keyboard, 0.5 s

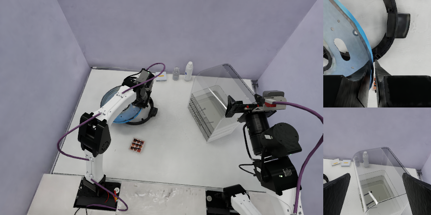R 278 491 340, -4 -10 99, 100 -5 4, 86. L -98 817 501, 4 93 37, 96 7 -26, 6. Camera 943, 1 86 52, 100 -1 0

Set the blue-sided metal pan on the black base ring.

L> d48 f26 w32 x6
